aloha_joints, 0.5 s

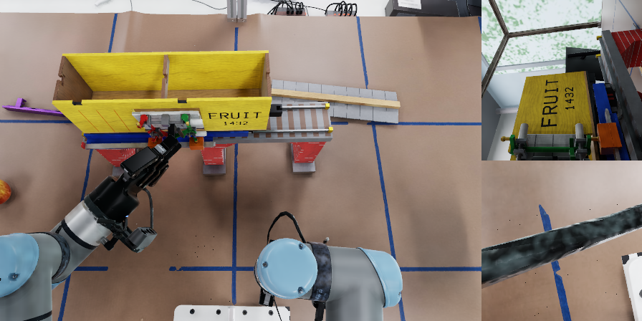R joints 8 -61 113 -98 96 -173, 193 -83 65, -1 0 -100, -98 22 1, 2. L joints -13 -105 -121 0 -308 -91, 416 105 274, 71 -70 10, 14 0 -99, 26. Camera 188 -17 806, 35 -1 -94, -1 -100 1
[-0.230, -1.836, -2.103, -0.003, -5.383, -1.580, 0.29, 0.137, -1.071, 1.971, -1.718, 1.670, -3.020, 0.03]

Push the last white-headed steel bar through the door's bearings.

[-0.229, -1.840, -2.105, 0.019, -5.383, -1.599, 0.01, 0.137, -1.071, 1.971, -1.717, 1.670, -3.020, 0.02]
